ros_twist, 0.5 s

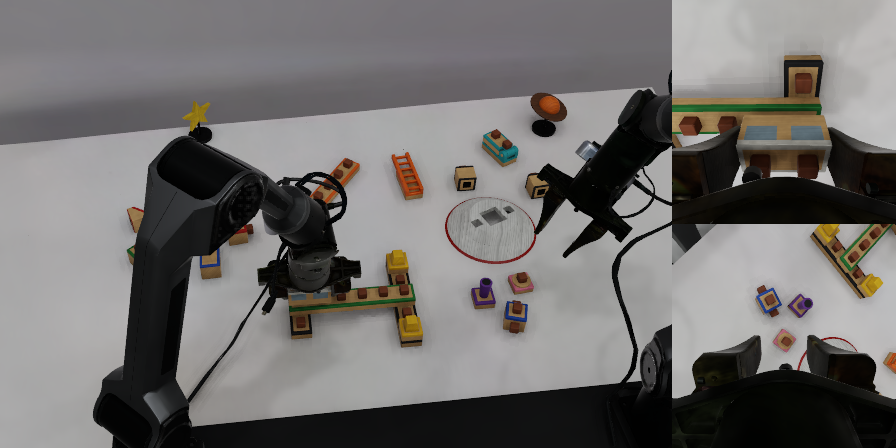R 279 -250 149, -4 40 -92, 70 66 25, 44. L 295 106 62, 35 -1 -94, 1 100 0, 63. Camera -489 151 1047, 68 -7 -73, -11 -99 0

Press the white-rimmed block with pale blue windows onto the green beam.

right_twist: {linear: {x: 0.000, y: 0.000, z: 0.000}, angular: {x: 0.00, y: 0.00, z: 0.00}}
right_gripper: {position: 0.044}
left_twist: {linear: {x: -0.021, y: 0.019, z: -0.055}, angular: {x: 0.08, y: 0.08, z: 0.04}}
left_gripper: {position: 0.022}
